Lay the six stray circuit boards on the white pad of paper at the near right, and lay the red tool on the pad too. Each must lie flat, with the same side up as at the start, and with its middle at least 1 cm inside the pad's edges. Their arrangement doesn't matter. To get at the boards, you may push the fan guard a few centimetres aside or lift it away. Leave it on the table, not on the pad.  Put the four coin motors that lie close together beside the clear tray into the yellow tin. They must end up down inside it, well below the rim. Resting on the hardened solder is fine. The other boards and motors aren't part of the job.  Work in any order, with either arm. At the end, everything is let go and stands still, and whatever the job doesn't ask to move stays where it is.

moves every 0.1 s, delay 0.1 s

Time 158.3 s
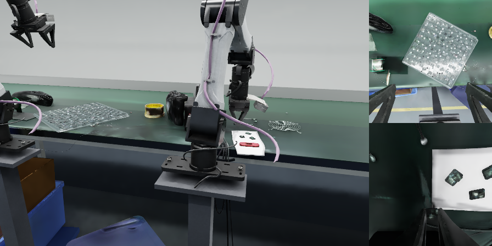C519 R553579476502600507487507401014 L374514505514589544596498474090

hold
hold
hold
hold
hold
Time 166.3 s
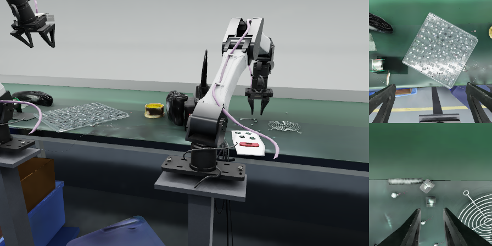C519 R578578505503600508597499478028 L374514505514589544596498474090

R500507501
R500504501
R500502501
hold
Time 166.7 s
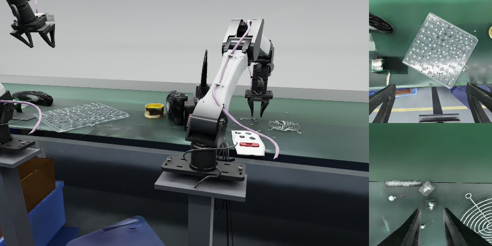C519 R578580505503600508597499478028 L374514505514589544596498474090

hold
hold
R499502499499499500500
R499505498498499501500
R499507497
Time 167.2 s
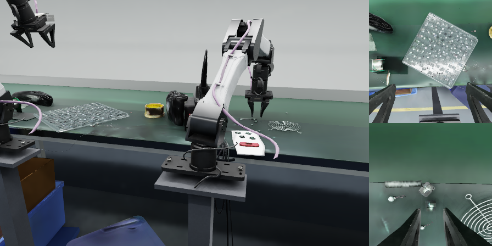C519 R578581505503600508598499478028 L374514505514589544596498474090

R499509496497500501500
R499508497
R499507497498500501500
R499508497498500501500
